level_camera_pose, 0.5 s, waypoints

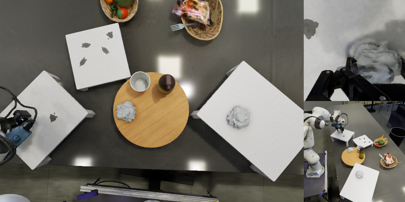R -491 779 -30, -1 100 0, -70 0 -71, 78. Camera 899, -1 100 8, 100 1 0
R377695242499600500430500429078

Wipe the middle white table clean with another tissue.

R381697241500600499429500430039
